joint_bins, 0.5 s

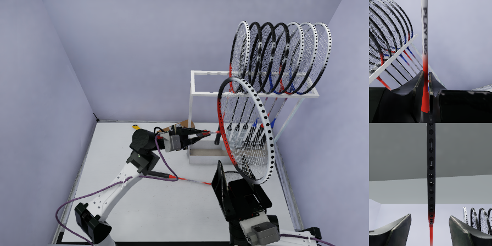R joints 84 65 76 66 22 -67, 113 -119 680, 36 15 92, 25 -97 6, 52. L joints -39 97 105 25 50 12, 291 -78 553, -4 -93 38, -80 -20 -57, 7. Camera -124 -2 1129, 62 0 -78, 2 -100 2

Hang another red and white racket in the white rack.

119 139 151 117 127 133 49 128 128 128 128 128 128 0
